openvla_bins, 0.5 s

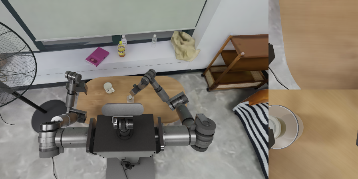R 16 21 1245, -20 28 94, 77 -55 32, 74. L -477 40 1276, -1 49 87, 100 -4 3, 80. Camera 1227, 0 -50 -86

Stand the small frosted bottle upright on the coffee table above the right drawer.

91 148 114 130 128 128 255 128 128 128 128 128 128 255
